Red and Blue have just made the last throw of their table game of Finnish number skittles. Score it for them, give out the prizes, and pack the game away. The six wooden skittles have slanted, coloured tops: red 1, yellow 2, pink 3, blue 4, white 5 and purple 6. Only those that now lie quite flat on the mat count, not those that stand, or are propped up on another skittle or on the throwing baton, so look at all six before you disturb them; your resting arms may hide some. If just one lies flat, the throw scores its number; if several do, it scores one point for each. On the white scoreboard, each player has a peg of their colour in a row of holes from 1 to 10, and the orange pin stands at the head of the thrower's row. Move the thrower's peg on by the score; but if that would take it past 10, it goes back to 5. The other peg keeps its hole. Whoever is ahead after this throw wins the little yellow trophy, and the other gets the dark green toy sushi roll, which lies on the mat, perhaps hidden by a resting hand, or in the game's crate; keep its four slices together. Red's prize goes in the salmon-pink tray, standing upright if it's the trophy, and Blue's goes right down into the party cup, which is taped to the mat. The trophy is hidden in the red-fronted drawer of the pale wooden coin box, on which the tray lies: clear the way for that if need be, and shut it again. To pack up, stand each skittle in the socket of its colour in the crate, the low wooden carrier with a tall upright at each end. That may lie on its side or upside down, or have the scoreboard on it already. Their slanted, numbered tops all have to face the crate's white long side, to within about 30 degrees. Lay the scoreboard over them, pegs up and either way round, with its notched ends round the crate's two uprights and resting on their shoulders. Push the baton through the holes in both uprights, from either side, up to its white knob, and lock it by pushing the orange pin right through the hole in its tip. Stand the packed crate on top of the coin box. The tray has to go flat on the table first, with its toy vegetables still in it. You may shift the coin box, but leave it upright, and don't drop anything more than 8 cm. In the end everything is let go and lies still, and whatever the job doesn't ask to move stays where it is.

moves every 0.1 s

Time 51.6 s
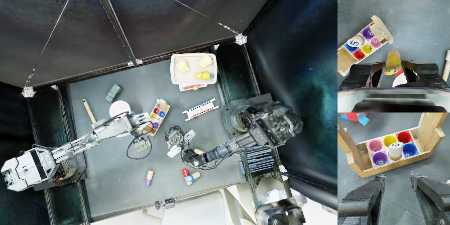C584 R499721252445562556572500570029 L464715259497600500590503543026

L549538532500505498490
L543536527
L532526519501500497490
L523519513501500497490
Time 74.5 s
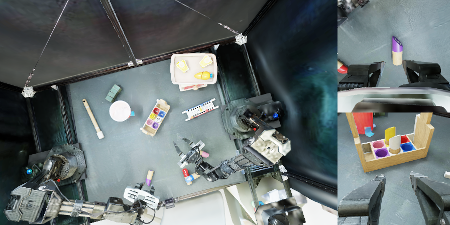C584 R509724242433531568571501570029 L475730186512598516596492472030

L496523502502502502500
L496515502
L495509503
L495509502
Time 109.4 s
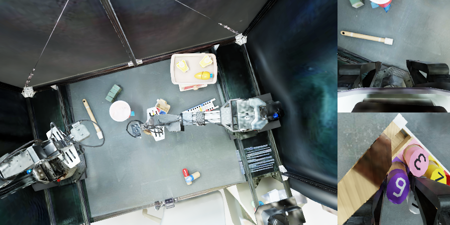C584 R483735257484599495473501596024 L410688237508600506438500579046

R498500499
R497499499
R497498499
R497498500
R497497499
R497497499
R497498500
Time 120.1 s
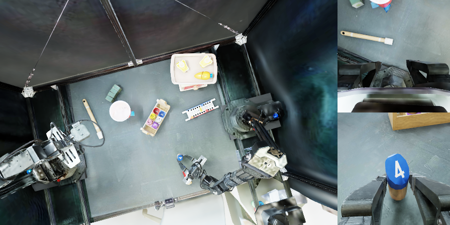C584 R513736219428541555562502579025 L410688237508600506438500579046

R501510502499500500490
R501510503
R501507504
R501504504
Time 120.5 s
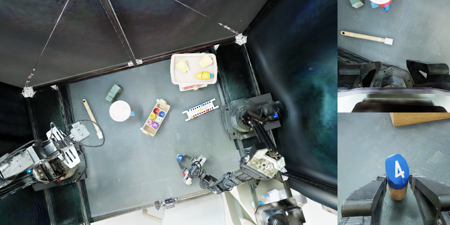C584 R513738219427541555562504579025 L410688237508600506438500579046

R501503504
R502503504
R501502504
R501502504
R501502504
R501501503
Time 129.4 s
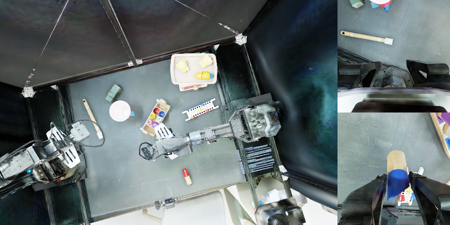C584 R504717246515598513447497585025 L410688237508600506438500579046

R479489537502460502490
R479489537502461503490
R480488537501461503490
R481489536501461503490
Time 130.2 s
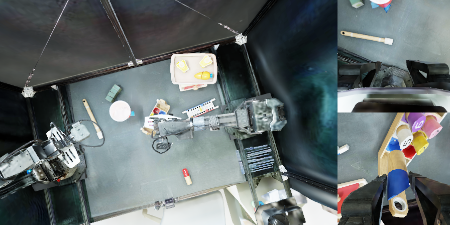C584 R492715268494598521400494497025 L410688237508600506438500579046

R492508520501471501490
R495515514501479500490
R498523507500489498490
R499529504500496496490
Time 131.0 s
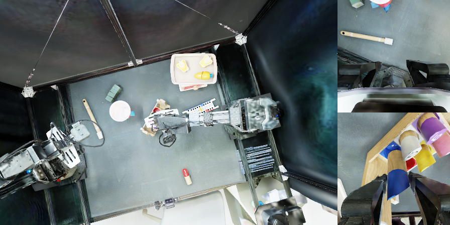C584 R490727272493598519404499472025 L410688237508600506438500579046

R501504503
R501504503
R501504503
R501503503
R501502503
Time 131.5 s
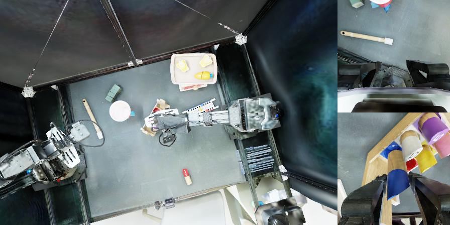C584 R490728272493598519404499472025 L410688237508600506438500579046

R501501502
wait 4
R500502500
R500504500500500499490
R500505500
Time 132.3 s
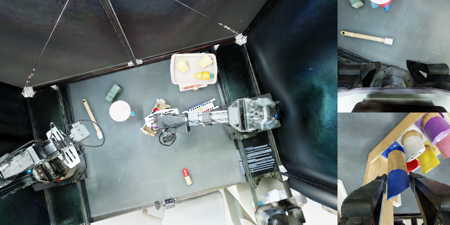C584 R491729273494598520404500473025 L410688237508600506438500579046

R500505500
R499504500500501499490
R499505500
R499505500
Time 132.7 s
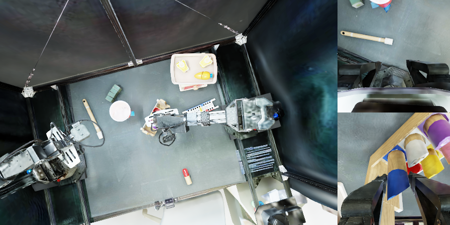C584 R491731273496598520404502473025 L410688237508600506438500579046

R498503500
R497504500
R498506500500500499490
R499507500
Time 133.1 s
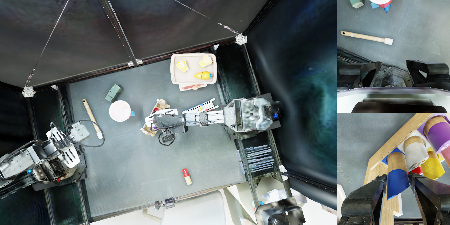C584 R491733273497598520404502474025 L410688237508600506438500579046

R499506500
R498503500
R498501500
hold
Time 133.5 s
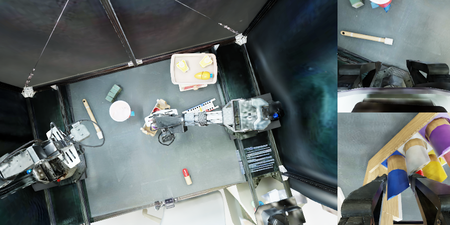C584 R491735273497598520404503474025 L410688237508600506438500579046

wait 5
R499499499500500500514
hold
hold
R499499499500500500492
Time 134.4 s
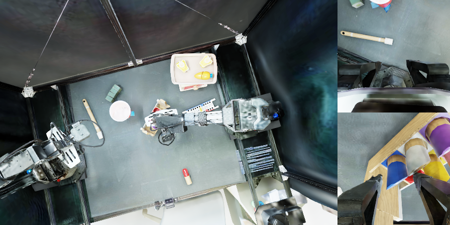C584 R491735273498598520404503474036 L410688237508600506438500579046

R499499500500500500491
R499499500500500500495
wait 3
R500493499500500501500
R501486497499499502500
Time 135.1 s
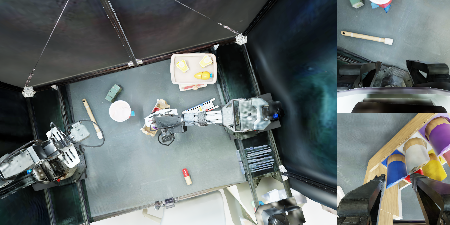C584 R491734273498598520404503474030 L410688237508600506438500579046

R501479496499499503500
R500474495499499504500
R500472494499499505500
R500472493499498505500
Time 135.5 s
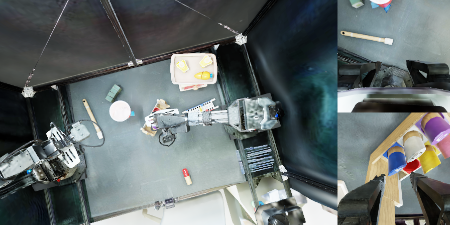C584 R491727272495598519403500475030 L410688237508600506438500579046

R502475488493498502500
R504478484488498499500
R511488469477498495500
R517496458470499492500
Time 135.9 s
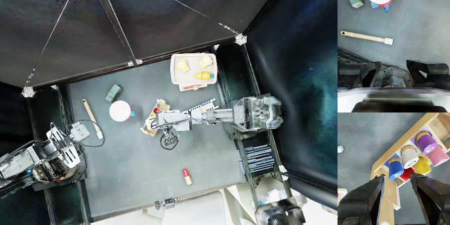C584 R494723264498600500404499472030 L410688237508600506438500579046

R522504447465500491500
R525510441464500490500
R527517440466499489500
R527521443468499488500
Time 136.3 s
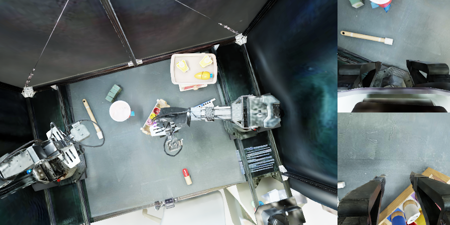C584 R501726245509592461405497470030 L410688237508600506438500579046

R528523441467499487500
R529524440466500487500
R531525438466500487500
R531525438466500487500
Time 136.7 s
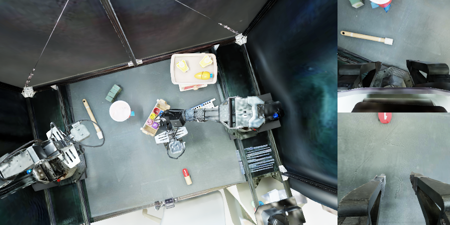C584 R509735226521568429405497469030 L410688237508600506438500579046

R530523441468499487500
R527520445470499487500
R522513459477500490500
R518509470482500491500
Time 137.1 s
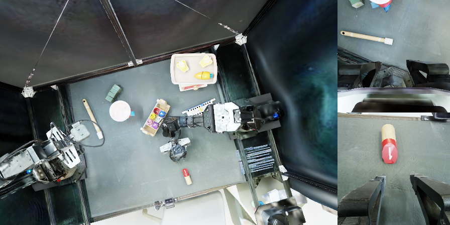C584 R515741210528542413405497468030 L410688237508600506438500579046

R512504484489500494500
R508502492495500496500
R505499496
R505499497
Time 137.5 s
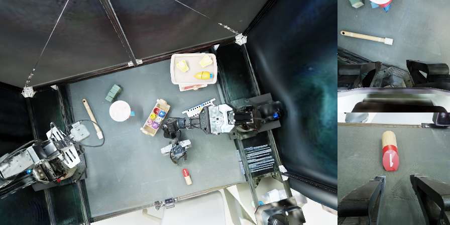C584 R517742207529534410405498469030 L410688237508600506438500579046

R506499497
R506499497
R506499498
R504500499
R502500499
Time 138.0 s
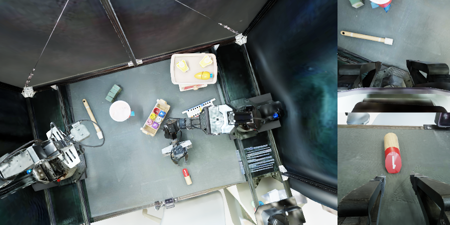C584 R518742206529533410405499469030 L410688237508600506438500579046

hold
hold
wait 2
R504503491500499500516
R508506482500498500516
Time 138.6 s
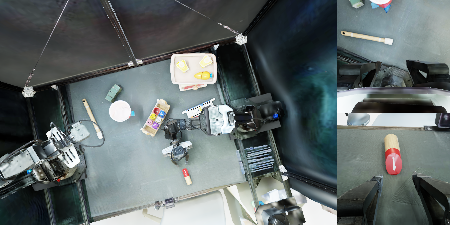C584 R519742205530532410405499468040 L410688237508600506438500579046

R511509474501497499510
R511511473502498499500
R509511477502498500500
R507510481
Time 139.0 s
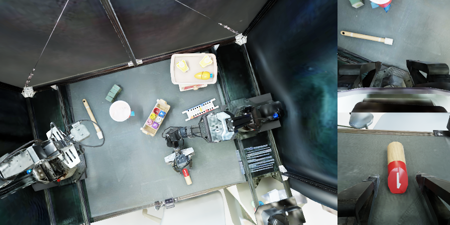C584 R523745196533533412406500465046 L410688237508600506438500579046

R504507489
R500504495
R498502500
R498501500
R498501500
R498501500
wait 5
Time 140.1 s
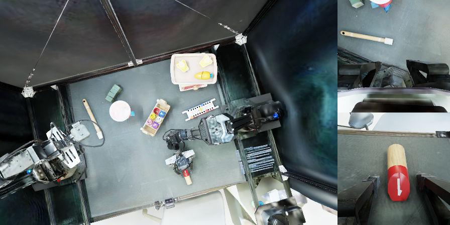C584 R523746194533533412406500465046 L410688237508600506438500579046

R499501500500500500460
R499501500500500500460
R499501501500500500468
R499500501500500500475
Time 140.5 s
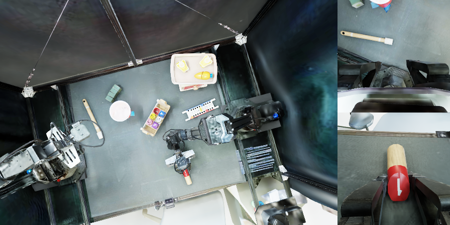C584 R523746194533533412406501465025 L410688237508600506438500579046

R499500501500500500475
R500501500501500500475
R500489500
R501478499
R500467500502500501490
R502462500503500502490
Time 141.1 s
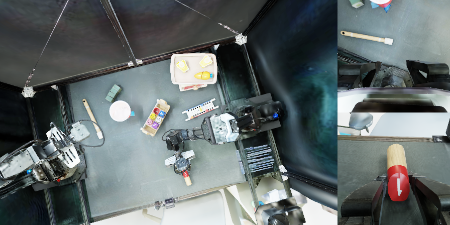C584 R523741194533536412406501466025 L410688237508600506438500579046

R500466505513500505490
R498471509522500508490
R494476514529500512490
R491479518533500514490
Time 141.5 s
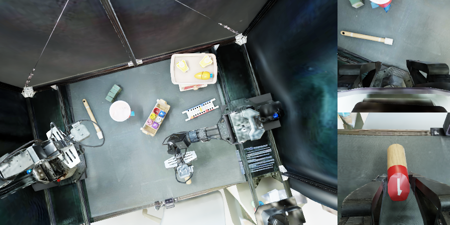C584 R521733198528561426406504468025 L410688237508600506438500579046

R487481520534500515490
R485482522535499515490
R484485523535499515490
R483486523535499516490
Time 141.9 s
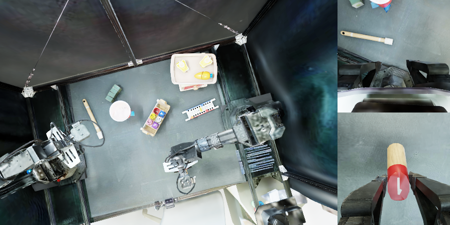C584 R517730207517590460405505471025 L410688237508600506438500579046

R483489523535499516490
R483490522535499516490
R484493521534498515490
R484496520533498514490
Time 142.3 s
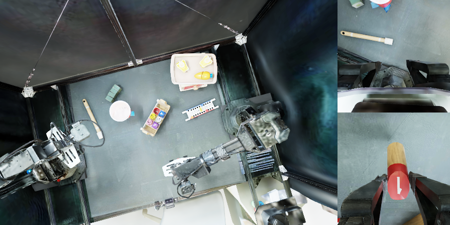C584 R512729215501600502404502472025 L410688237508600506438500579046

R488503516529499511490
R490504512525499509490
R493505507517499507490
R495504503512499505490
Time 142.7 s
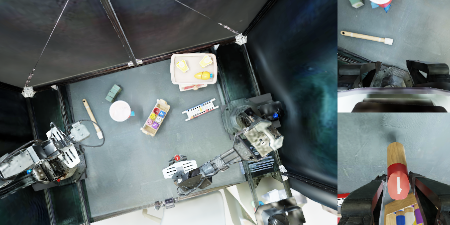C584 R510732219493596529404501472025 L410688237508600506438500579046

R496501500506500504490
R497497499503500502490
R498496498
R498496498
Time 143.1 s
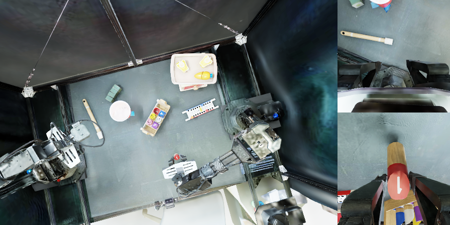C584 R510733220492594532404501473025 L410688237508600506438500579046

R499497498
R498496498
R499497498
R499498499
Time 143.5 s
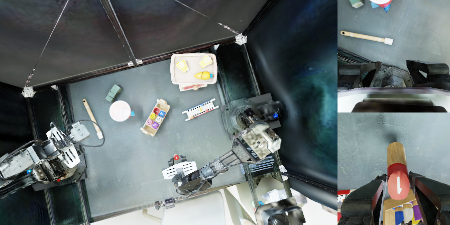C584 R509732219491594533404501472025 L410688237508600506438500579046

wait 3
R500502500
R500505500
R500508500
R502510501
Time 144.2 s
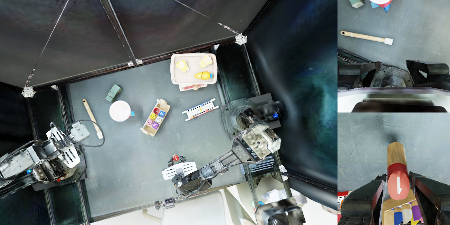C584 R509733218490594532404499472025 L410688237508600506438500579046

R503512502
R504513502
R504513503
R504511504
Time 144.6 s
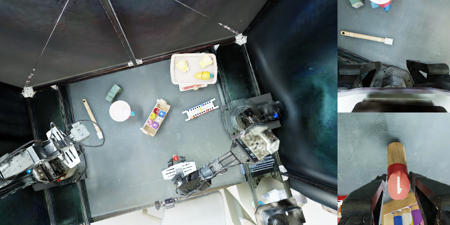C584 R509735218489594531404498472025 L410688237508600506438500579046

R504508504
R504506505
R504506504
R504505503
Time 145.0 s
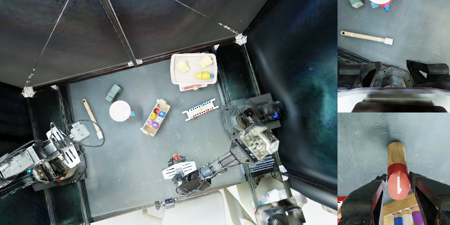C584 R509736218490594532404499472025 L410688237508600506438500579046

R503504503
R502502502
R501502501
hold
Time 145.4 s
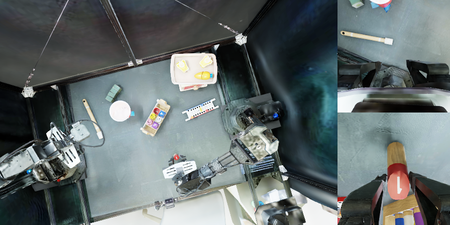C584 R510737219490594532404500472025 L410688237508600506438500579046

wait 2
R500500500501500501521
R500500500501500501521
R500500500500500500518
hold
